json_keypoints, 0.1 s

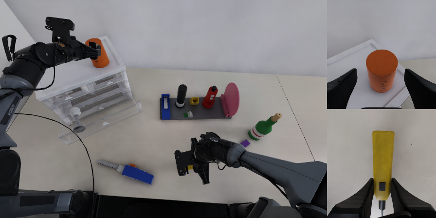R 160 -126 54, -1 -2 -100, 97 23 -1, 26. L 478 303 339, 86 -8 -50, -9 -100 -1, 77. Camera 3 -2 709, 53 3 -85, 7 -100 1
{"right": {"points": [160.6, -124.5, 173.7, 137.4, -131.7, 53.9, 181.9, -121.2, 53.4]}, "left": {"points": [374.9, 312.2, 399.1, 474.0, 255.1, 338.7, 483.0, 351.3, 339.7]}}

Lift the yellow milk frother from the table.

{"right": {"points": [162.5, -122.4, 182.6, 151.9, -126.3, 62.8, 171.4, -121.8, 62.6]}, "left": {"points": [374.9, 312.2, 399.1, 474.0, 255.0, 338.7, 483.0, 351.3, 339.7]}}
